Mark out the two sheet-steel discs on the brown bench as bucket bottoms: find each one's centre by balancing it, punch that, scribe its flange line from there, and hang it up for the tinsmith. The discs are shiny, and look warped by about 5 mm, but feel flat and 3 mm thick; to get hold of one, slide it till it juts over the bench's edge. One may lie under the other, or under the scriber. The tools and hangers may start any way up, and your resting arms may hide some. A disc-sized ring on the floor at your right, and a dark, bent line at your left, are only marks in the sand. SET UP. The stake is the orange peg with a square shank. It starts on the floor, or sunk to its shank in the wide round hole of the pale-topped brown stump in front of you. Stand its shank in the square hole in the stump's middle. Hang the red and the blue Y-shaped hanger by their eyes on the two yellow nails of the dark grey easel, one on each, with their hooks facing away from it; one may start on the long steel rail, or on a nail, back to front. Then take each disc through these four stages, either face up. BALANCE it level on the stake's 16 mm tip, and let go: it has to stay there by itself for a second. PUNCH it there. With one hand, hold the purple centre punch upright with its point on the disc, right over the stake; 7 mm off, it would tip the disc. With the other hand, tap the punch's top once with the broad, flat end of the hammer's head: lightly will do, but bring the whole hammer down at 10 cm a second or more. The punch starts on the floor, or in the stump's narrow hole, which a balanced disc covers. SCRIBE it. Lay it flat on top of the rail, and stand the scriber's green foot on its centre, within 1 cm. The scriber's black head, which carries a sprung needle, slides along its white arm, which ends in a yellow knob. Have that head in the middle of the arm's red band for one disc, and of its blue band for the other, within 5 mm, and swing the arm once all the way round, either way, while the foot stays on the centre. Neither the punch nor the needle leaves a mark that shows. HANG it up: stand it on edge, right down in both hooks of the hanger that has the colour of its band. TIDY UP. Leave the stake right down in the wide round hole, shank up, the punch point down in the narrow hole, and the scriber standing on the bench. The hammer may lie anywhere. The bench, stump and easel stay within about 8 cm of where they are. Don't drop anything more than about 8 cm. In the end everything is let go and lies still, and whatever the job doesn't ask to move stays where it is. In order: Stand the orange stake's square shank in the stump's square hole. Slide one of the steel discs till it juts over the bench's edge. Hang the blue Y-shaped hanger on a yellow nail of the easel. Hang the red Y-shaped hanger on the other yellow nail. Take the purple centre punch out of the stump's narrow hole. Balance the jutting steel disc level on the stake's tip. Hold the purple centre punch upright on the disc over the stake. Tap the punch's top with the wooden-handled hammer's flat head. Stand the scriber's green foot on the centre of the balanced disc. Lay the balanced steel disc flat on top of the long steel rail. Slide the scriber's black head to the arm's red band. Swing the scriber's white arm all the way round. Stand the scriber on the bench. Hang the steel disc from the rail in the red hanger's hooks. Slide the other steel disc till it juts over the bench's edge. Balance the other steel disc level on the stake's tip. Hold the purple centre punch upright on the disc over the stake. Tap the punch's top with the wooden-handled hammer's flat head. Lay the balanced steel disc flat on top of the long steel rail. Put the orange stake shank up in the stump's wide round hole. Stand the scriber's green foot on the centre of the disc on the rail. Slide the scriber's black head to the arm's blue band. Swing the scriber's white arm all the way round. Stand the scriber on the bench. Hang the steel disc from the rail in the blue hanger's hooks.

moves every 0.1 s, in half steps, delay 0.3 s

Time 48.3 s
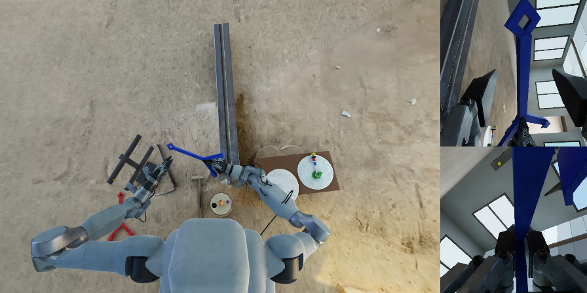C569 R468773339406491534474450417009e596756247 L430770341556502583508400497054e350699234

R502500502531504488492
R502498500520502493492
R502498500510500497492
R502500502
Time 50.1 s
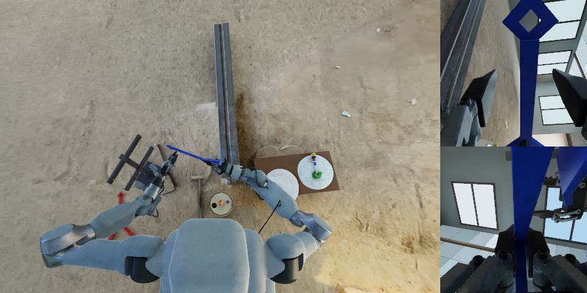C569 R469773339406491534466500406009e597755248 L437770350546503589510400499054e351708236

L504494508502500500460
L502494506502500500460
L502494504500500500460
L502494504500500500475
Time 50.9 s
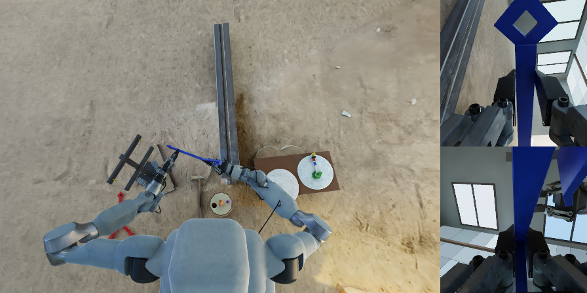C569 R469773339406491534466500406009e597755248 L438770352546503589510400499018e352710237

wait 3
R500500498500500500537
R500500498500500500537
R500500500500500500531
R500504502500502498512
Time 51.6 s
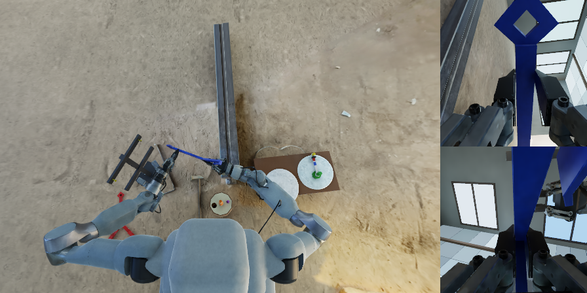C569 R469773339406491534466500406013e597755248 L438769353546502589509400498018e352710237

hold
hold
hold
hold
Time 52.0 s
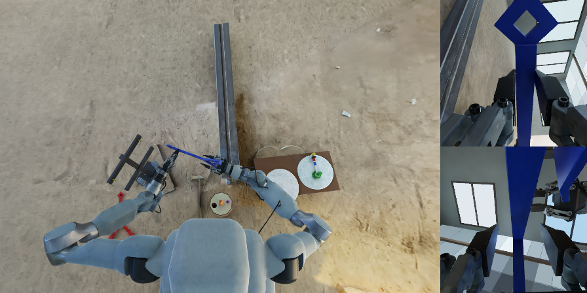C569 R468772339407491534466500406044e597755248 L438769353546502589510400498018e352710237

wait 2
R510500495
R520502493
R539502486
R553502481
R553504483
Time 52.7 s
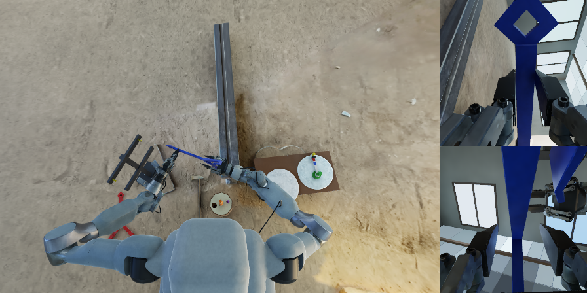C569 R470773339407491535465500406044e599754247 L438769353546502589510400498018e352710237

R545504485
R531502488
R520500493e501502482
R508498496e495508486
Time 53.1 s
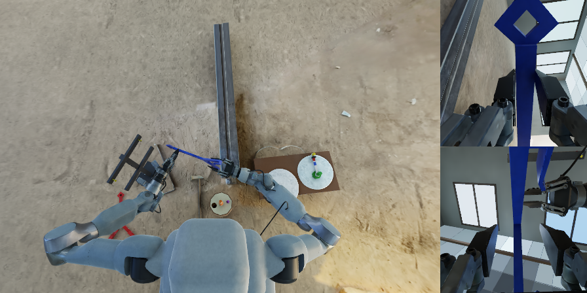C569 R480774335407491535465500406044e603751243 L438769353546502589510400498018e352710237

hold
hold
hold
hold
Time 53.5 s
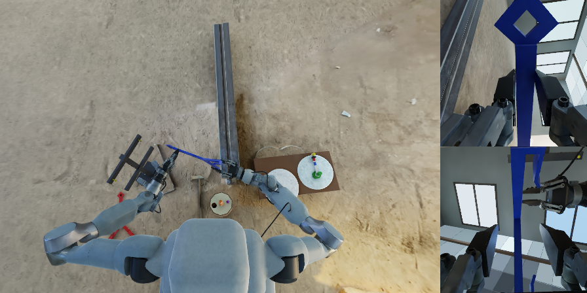C569 R483774334407491535465500406044e605750240 L438769353546502589510400498018e352710237

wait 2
R506498498496502506485 L488498505
R512498495493506510485 L477498509
R527504488483512521489 L445494521500498504490
R541504483476518530500 L426494529500498506490
R554508473472520532500e493508420 L422498531503494524490
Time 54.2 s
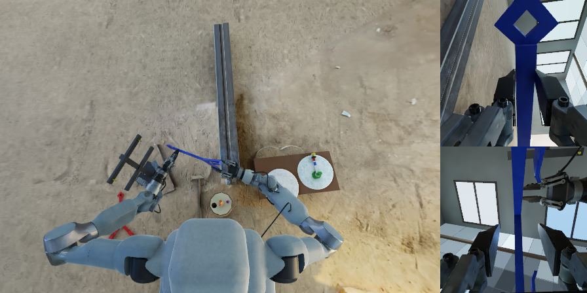C569 R483773334407489536464498407037e604750239 L437769353547503588509400498018e352709237

R560508470472520532500e490506410 L432504530506492538490
R576504463474520534500 L442506528507490546490
R586504459474520532500 L444508528505490550490
R601508450476518528500 L447508525505490550490
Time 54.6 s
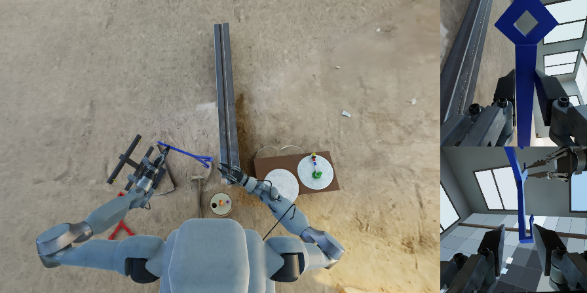C569 R494773330418476551456471415030e605750226 L423770358543508590524403497018e350703236

R609506441476516528500e504462398 L449506525507490548490
R616508439476516526500e495460392 L447508521505488546490
R623506440476518528500 L445510517505484546490
R623506442478518525500 L443508512505480544490
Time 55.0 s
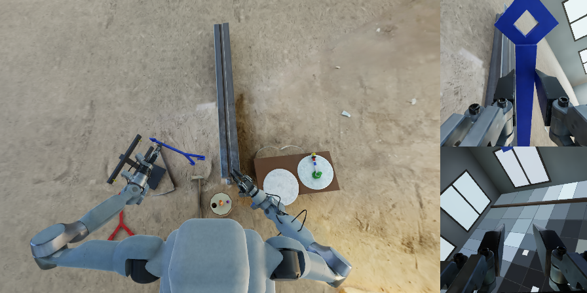C569 R510773322430469564455450426030e607745213 L412772363533518593554416497018e350700235

R619506441478516525500e495444420 L442510506502476540490
R618508439478516525500e487446417 L442510498502472536490
R625506440478520525500 L441510494502468532490
R615518445478518525500 L449514491500468528490e508546502
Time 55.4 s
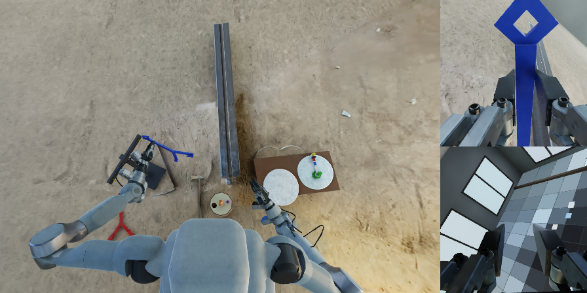C569 R537773309446468578460428443030e607734194 L397775367510523597582442505018e350701236

R605528445478514525500 L455514491499468524490e510558501
R593544452477514523500e482476461 L465520490497466520490
R585558457479514521500e474492464 L476522494495466518490
R576574463481516521500 L490526499493466514490
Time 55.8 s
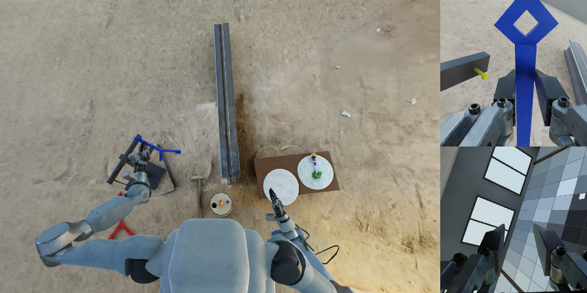C569 R558774299461470587469415457030e606725183 L386777366485522597589460522018e351706237

R566586470481514519500 L494528502491464513490
R551604477481514519500 L510534505489462511490e558616532
R541616483483512519500 L519536509487460509490e578626537
R533626486485512517500 L520544507484456505490
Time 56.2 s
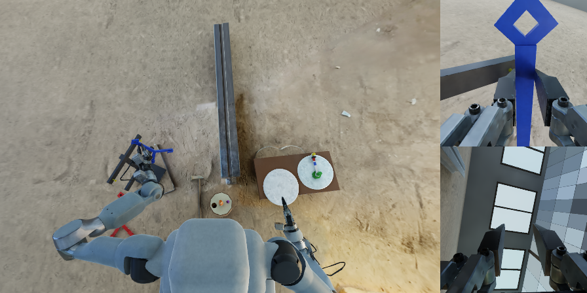C569 R575788291475478594482405474030e601726177 L380782364455523587583476550018e358724242

R531632488485512517500e443582518 L521546509482456507490
R527632490485512517500e439582524 L525540514484456507490
R529630490485512517500 L518546507484454505490e739664481
R526610492487510513500 L497562490482458501490e700602496
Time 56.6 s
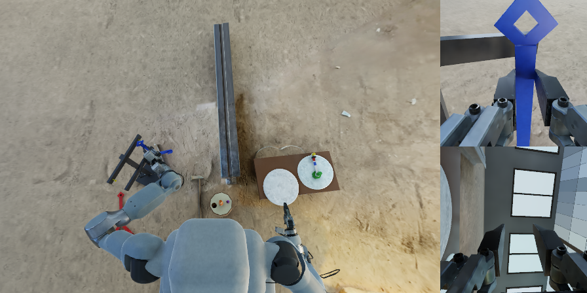C569 R582811287486486598494401485030e593738180 L384790366431527567567488574018e379749249

R522592493489508511500 L484556493484464501490
R516562495492506506500 L472530506492480502490
R512540497494504502500 L473514514498492500490
R508518500 L472506508e524508495
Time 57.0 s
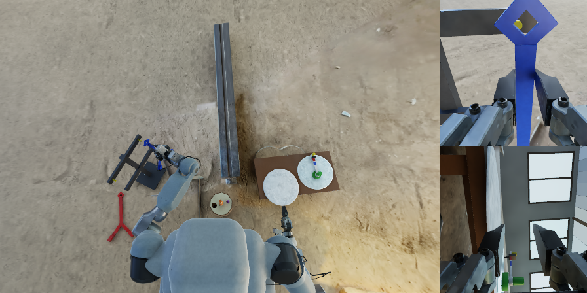C569 R586831286493493599503400493030e584750184 L388797367416529546548497588018e410770251

R504508500e484508499 L484502507e531510488
Re484508497 L496508498
R506502500 L496506496
R506502500
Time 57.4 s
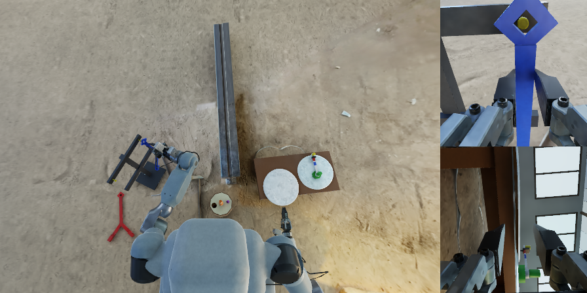C569 R587837285495496600505400496030e582754187 L383798370413529541542499591018e417771254

R502504500
hold
hold
hold
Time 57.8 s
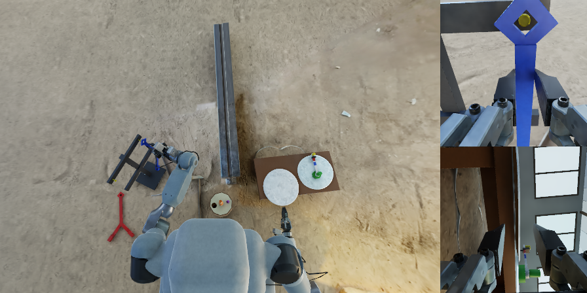C569 R587838285495496600505400496030e580755187 L383799369413529540542500591018e420772254

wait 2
L494502502
L490504505
L488504505
L486502507e512502499
L487500509e516502501
L490504505
L494502500
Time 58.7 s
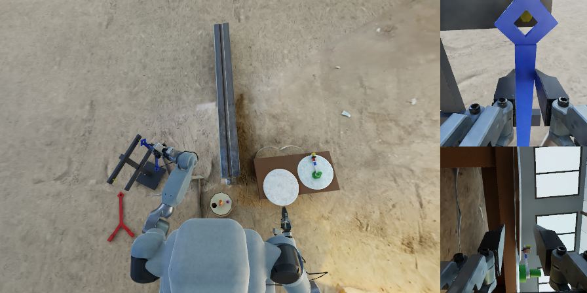C569 R587838285495496600505400496030e580755187 L381800370413529540542500591018e420772253

hold
L494498504
L488500507
L488500505
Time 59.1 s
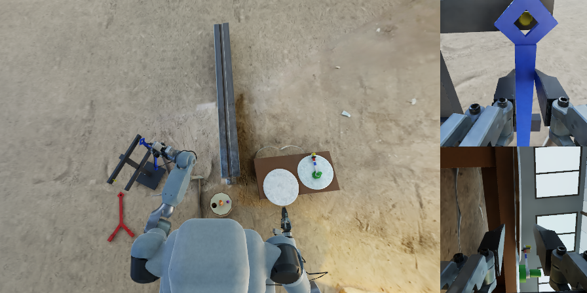C569 R587838285495496600505400496030e580755187 L380801371413530540542500591018e421772254

L486498507
L500500500
L500500500
hold
hold
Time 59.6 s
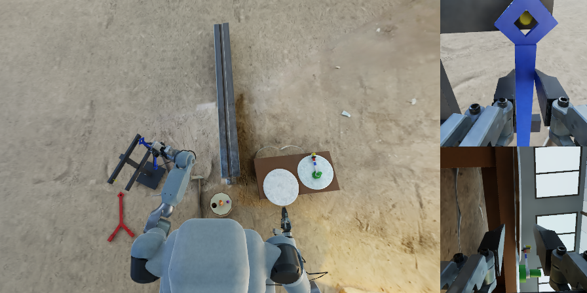C569 R587838285495496600505400496030e580755187 L379801372413529540542500591018e421772254

hold
L502498500500498500490
L504494500498494500490
L504494500498494500490
L502494504
L494498504
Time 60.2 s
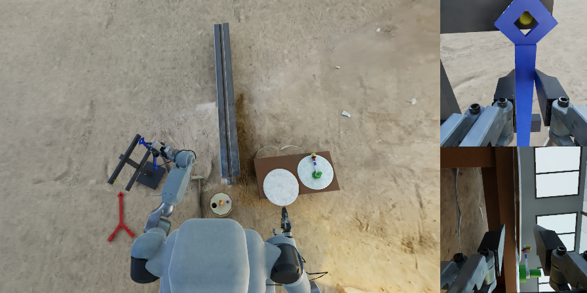C569 R587838285495496600505400496030e580755187 L379801371412530538540500592018e421772255

L488500505
L488498505
L486498507
L482498507e506500502
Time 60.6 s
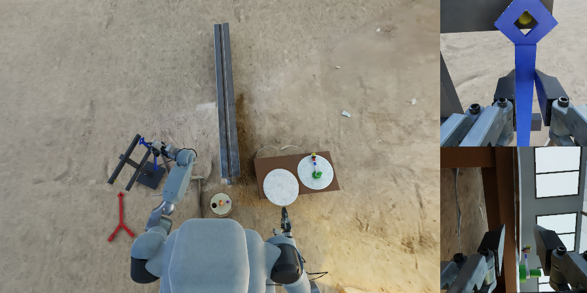C569 R587838285495496600505400496030e580755187 L379801372412530537539501592018e422772256

L484498505e506502500
L500500500
L500500500
hold
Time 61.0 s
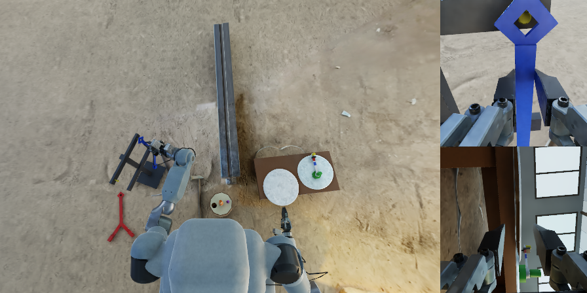C569 R587838285495496600505400496030e580755187 L376801373412530538539500592018e423772257

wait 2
L500498500500492498490
L504496500500484498490
L504496500502488500490
hold
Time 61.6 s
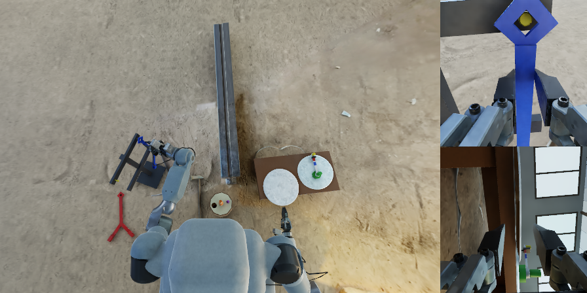C569 R587838285495496600505400496030e580755187 L377801373412530537539501592018e424772257

L494500502
L490500505
L490500505
L488498505
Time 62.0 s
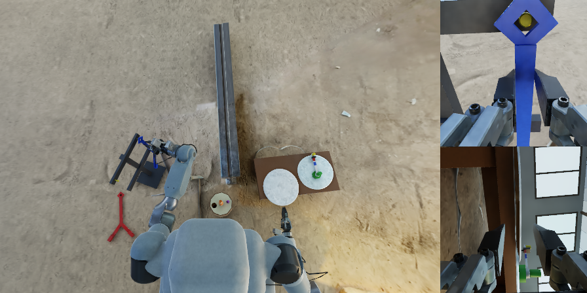C569 R587838285495496600505400496030e580755187 L377801373410530531533500594018e426771261

L486500505
L488498505
L488498505
L488498507
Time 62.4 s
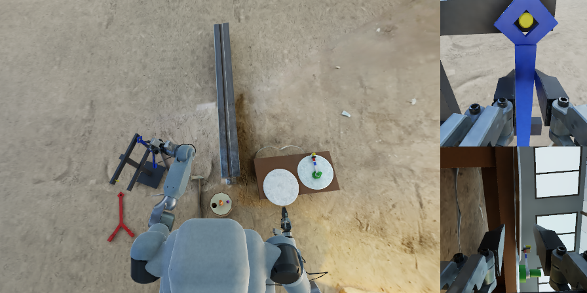C569 R587838285495496600505400496030e580755187 L375801374410530531533500594018e425770262

L488498505
L494498502
hold
L498496502
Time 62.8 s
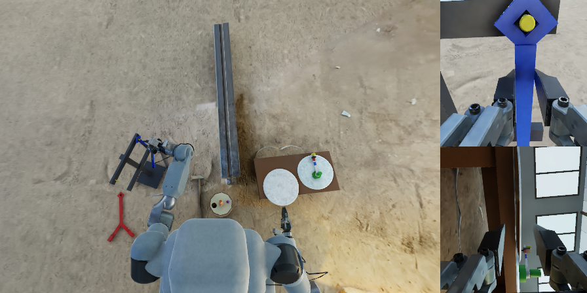C569 R587838285495496600505400496030e580755187 L373802374410530531533500594018e425770262

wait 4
L500504500
L500510500
L500508500
L502504500
hold
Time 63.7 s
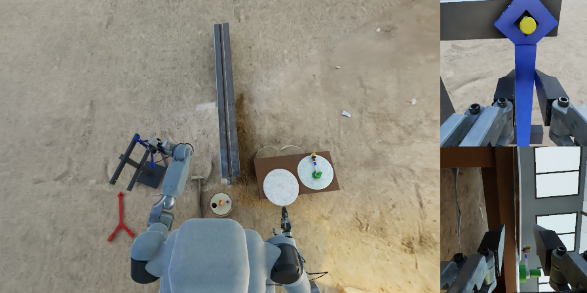C569 R587838285495496600505400496030e580755187 L372802375410530531533499594018e424770262

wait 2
L502502500498500500528
L502502500498500498528
L502500500500500498524
L500500500500500500508
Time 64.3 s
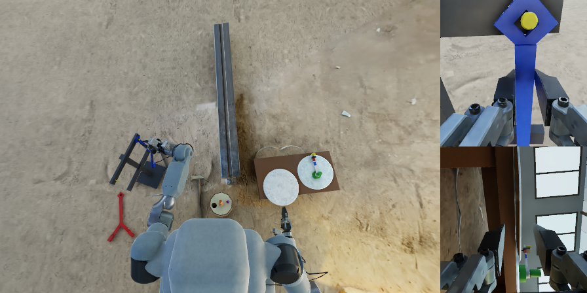C569 R587838285495496600505400496030e580755187 L372802375410530531533500594020e424770262

hold
hold
hold
hold
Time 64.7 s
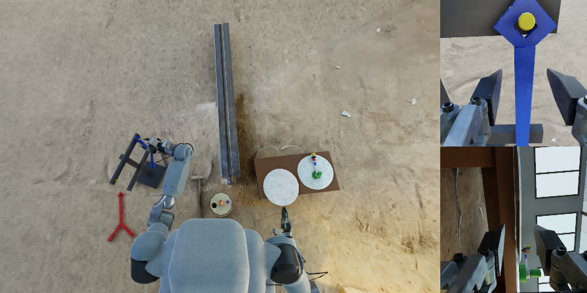C569 R587838285495496600505400496030e580755187 L372802375410530531533500594044e425770263

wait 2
L512496495
L523492491
L549484479
L564478468500504498500
L546472439496514496500
L517466415492522495500
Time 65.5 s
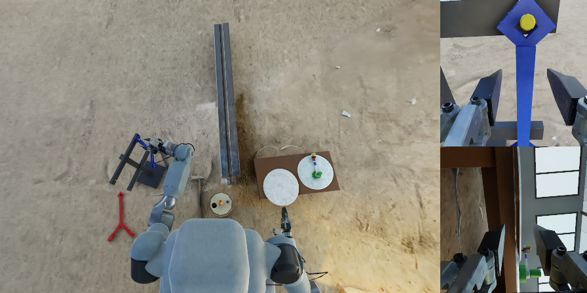C569 R587838285495496600505400496030e580755187 L376800373410530530532501595044e425771259

L483464389490528495506e452520339
L473460381490530495506e447504325
L458474372492524495500
L456486378494522494500
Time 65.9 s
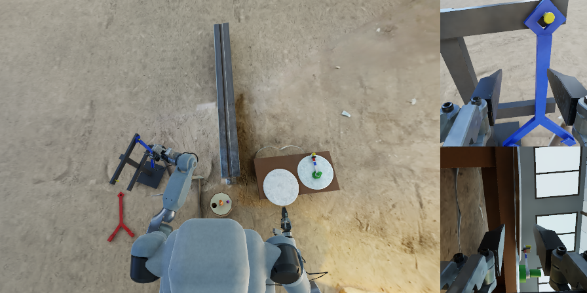C569 R587838285495496600505400496030e580755187 L382795358416535541546506589046e420773240

L453510381494518496500
L447526383494512498500e467442352
L441548387494506498500e484440369
L437560388
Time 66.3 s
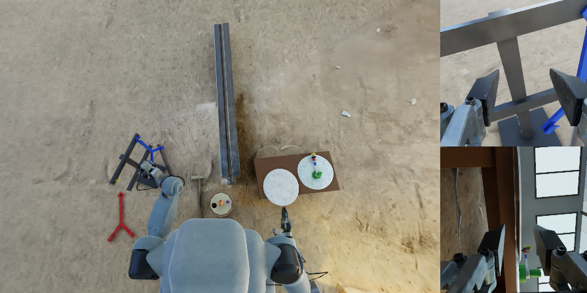C569 R587838285495496600505400496030e580755187 L375793338424541551559508581049e410770212

L436566398492506497500
L438572408488510495500
L433570422483512491500
L436576432477516487500
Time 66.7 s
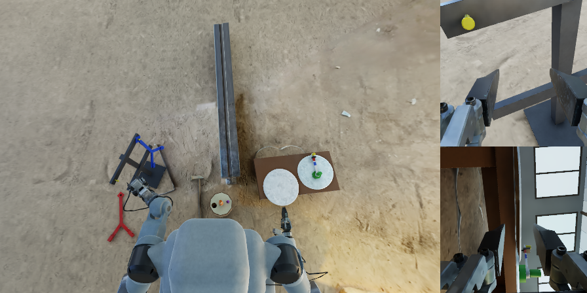C569 R587838285495496600505400496030e580755187 L363805315429545554564509576049e402756186

L431572448475522486500
L433576458471526482500
L430576464469528480500
L430578470467528480500e428448529
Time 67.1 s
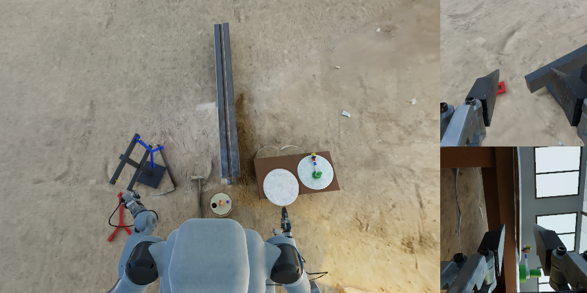C569 R587838285495496600505400496030e580755187 L352821303442559556574511566049e392742177

L426580469467528480500e425454545
L428580470467528478500
L424578469467528480500
L430576472469526480500
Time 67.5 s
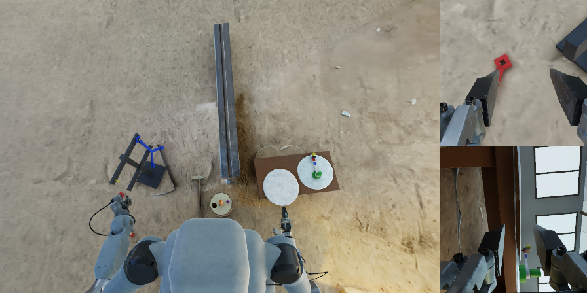C569 R587838285495496600505400496030e580755187 L342837298466579551589509545049e377730183

L442566474473522482500
L448554477479516487500e455482587
L465536484486510493500e472488564
L475524488490508497500
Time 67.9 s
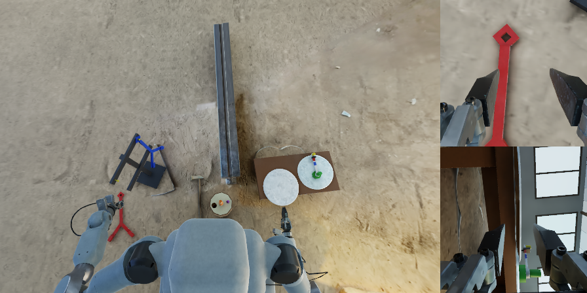C569 R587838285495496600505400496030e580755187 L331852293489592537597502525049e364724197

L492512495496504496500
L494504496
hold
hold
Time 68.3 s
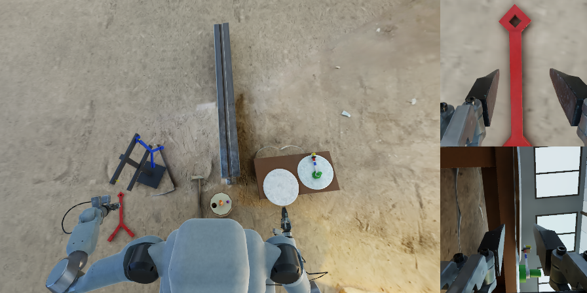C569 R587838285495496600505400496030e580755187 L326857291495595531598499520049e359722207

hold
L498510504500500500483
L497520508500500500483
L493544516500500500488
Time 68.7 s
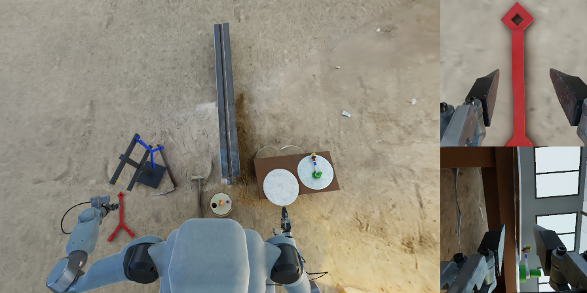C569 R587838285495496600505400496030e580755187 L326857290495595531598499520049e359723208

L491564521
L491566521
L491560521
L493546516
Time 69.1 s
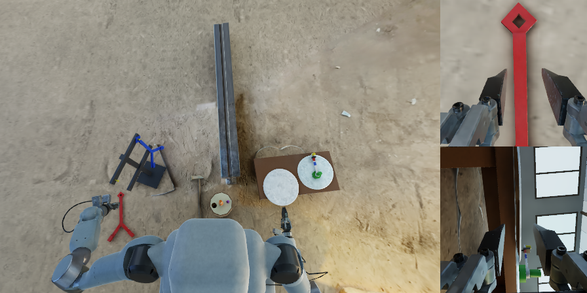C569 R587838285495496600505400496030e580755187 L325865293495595531598499519034e361729212

L495536512
L496524506
L498516504
L500508502500500500466e499500512
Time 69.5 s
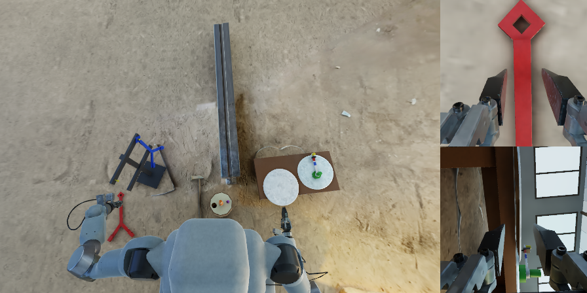C569 R587838285495496600505400496030e580755187 L324874296495595531598499519034e365738219

L502504502500500500466e497496508
L498500500500500500478
L498498500500500500484
L498498500500500500484
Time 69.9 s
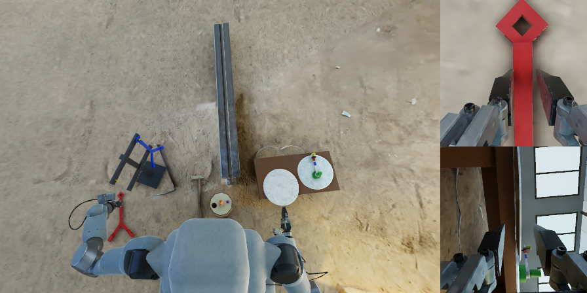C569 R587838285495496600505400496030e580755187 L324876297495595531598499520020e366740222

L498500500500500500484
hold
hold
hold
